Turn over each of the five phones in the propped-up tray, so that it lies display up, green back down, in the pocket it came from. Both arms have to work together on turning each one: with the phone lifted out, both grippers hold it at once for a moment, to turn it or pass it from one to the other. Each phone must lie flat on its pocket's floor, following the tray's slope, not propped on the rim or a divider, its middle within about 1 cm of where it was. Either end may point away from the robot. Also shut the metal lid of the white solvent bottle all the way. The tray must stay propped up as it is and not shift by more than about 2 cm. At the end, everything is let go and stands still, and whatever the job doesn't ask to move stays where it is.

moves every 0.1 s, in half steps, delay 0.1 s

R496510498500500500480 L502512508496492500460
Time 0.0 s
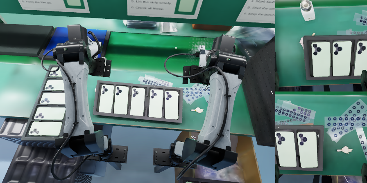C560 R568638347502590544600500496098 L464636355506588547599498490098

R492520498500500500480 L503522516492486500460
R486536497502498500491 L506542532486472503460
R478542493506498500500 L506556544484460505460
R473546487508498500500 L505562548484450507460
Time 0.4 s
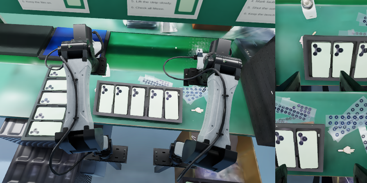C560 R567644347501590543600501497079 L465640359502590543600499496037

R473550487508500500500 L501560548489442511472
R475552489508502500500 L497552548495440512488
R477554489508502500500 L495550548499438516500
R479554489508504500500 L492546546503438518500
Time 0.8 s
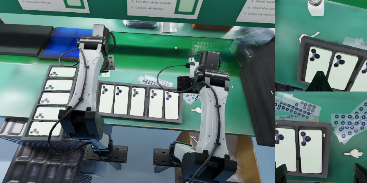C560 R563654346500588547600500499079 L468650367489593536598504519000

R479554491510504499500 L494544546507438518500
R482554493512504499500 L493538548513440519500
R484556493514504499500 L493534548519440519500
R486556493514506501500 L493528550523442519500
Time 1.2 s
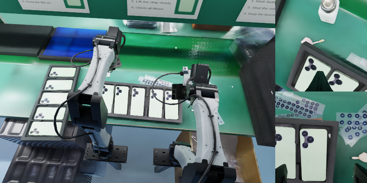C560 R559664345500585552600500500079 L469658375472591532589512544000

R486554493516506501500 L493524548527444521500
R488554495518508501500 L493520550531446520500
R488554495518508503500 L493512552535448520500
R492554494518510503500 L493506554539450518500
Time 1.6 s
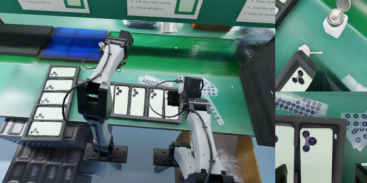C560 R557674345501580560600500499079 L469665382456584531574515566000

R494554496518512505500 L495500556543452518500
R496544498516512505500 L497496558545454516500
R500534498514512505500 L497494556547456516500
R500528506500508504500 L497492556551458515500
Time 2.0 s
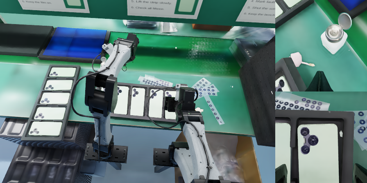C560 R555684345502573568600502495079 L470669389443575532557508582000

R501528512488506503500 L497490554551458515500
R499524516484504501500 L499488554553460515500
R499514520486502501500 L499488556555462513500
R499490524 L499488556547470512500
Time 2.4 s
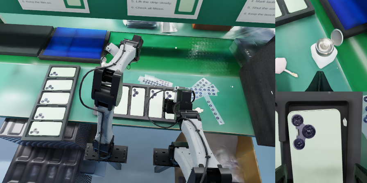C560 R556692344503580560600502493079 L470672397431564534540493592000

R499472524508502500500 L501486554538478508500
R499472520510502499500 L501484550530486506500
R499472520510502499500 L502484534522492505500
R499472518510502499500 L502484530516494503500
